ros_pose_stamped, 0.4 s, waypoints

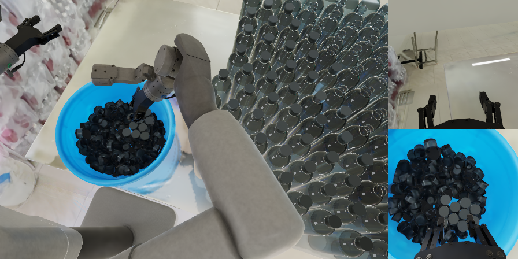R 402 -104 173, -15 53 -83, 96 29 1, 36. L 574 222 231, 97 -15 -21, -15 -99 0, 72. Camera 169 -362 799, 34 12 -93, 29 -96 -1
right_pose: {position: {x: 0.4018, y: -0.1041, z: 0.1732}, orientation: {x: -0.570, y: -0.769, z: -0.176, w: 0.229}}
right_gripper: {position: 0.0361}
left_pose: {position: {x: 0.5737, y: 0.2221, z: 0.2309}, orientation: {x: 0.777, y: -0.059, z: 0.625, w: 0.047}}
left_gripper: {position: 0.0723}

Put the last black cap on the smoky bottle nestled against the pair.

right_pose: {position: {x: 0.3789, y: -0.0724, z: 0.0882}, orientation: {x: -0.467, y: -0.845, z: -0.125, w: 0.229}}
right_gripper: {position: 0.0365}
left_gripper: {position: 0.0724}
